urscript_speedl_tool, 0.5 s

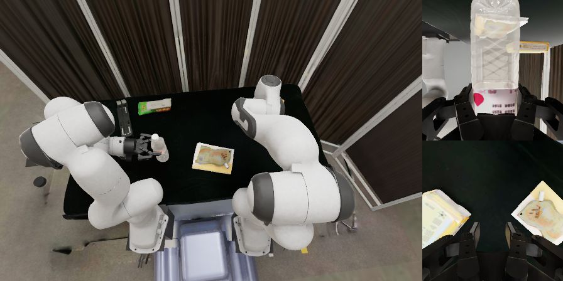R 217 921 557, 0 100 0, -86 0 -51, 38. L -246 979 484, 98 18 5, -5 0 100, 56. Camera 1151, 1 88 47, 100 -1 0

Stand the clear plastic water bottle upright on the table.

speedl(in_tool([0.000, 0.000, 0.000, 0.00, 0.00, 0.00]), a=5) # right
rq_move(142) # right
speedl(in_tool([0.039, 0.000, 0.006, 0.00, 0.00, 0.00]), a=5) # left
rq_move(206) # left
